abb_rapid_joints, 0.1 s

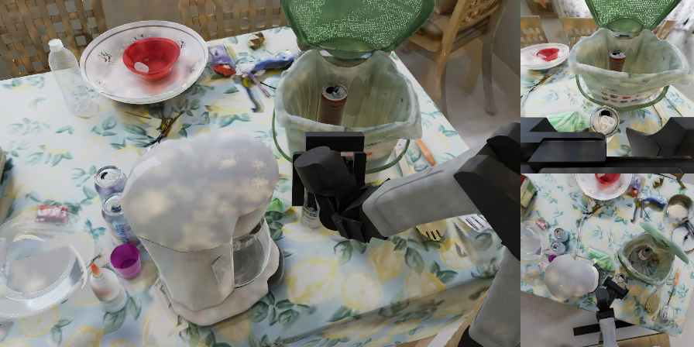R joints 1 99 39 21 39 26, 383 -84 140, 62 -62 -49, -70 -71 2, 74. Camera 79 373 866, 45 -43 -79, -69 -72 0
MoveAbsJ [1.2,98.8,39.3,20.7,39.1,25.7], vmax, fine, tool0;
g_MoveTo 74.0;

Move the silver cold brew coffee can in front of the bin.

MoveAbsJ [-0.6,100.8,40.8,24.5,35.9,23.1], vmax, fine, tool0;
